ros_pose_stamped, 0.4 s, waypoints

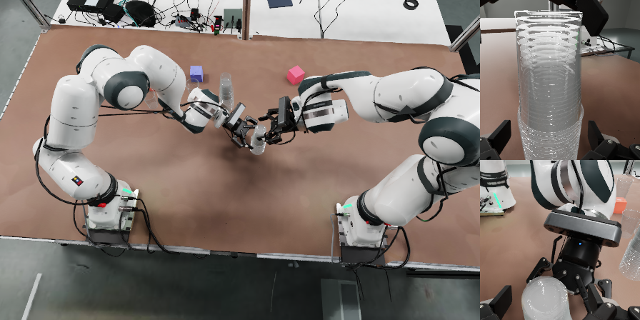R 281 -70 175, 3 84 -54, 100 -3 0, 90. L 280 -77 71, -41 -84 -35, -90 43 0, 89. Camera -266 -20 1124, 39 1 -92, 7 -100 1
right_pose: {position: {x: 0.2812, y: -0.0698, z: 0.1751}, orientation: {x: -0.628, y: -0.611, z: -0.347, w: 0.335}}
right_gripper: {position: 0.0896}
left_pose: {position: {x: 0.2800, y: -0.0775, z: 0.0709}, orientation: {x: 0.438, y: -0.695, z: 0.302, w: 0.483}}
left_gripper: {position: 0.0894}

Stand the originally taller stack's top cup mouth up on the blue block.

right_pose: {position: {x: 0.2802, y: -0.0725, z: 0.1776}, orientation: {x: -0.628, y: -0.610, z: -0.348, w: 0.336}}
right_gripper: {position: 0.0898}
left_pose: {position: {x: 0.2742, y: -0.0808, z: 0.0746}, orientation: {x: 0.439, y: -0.695, z: 0.302, w: 0.483}}
left_gripper: {position: 0.0895}
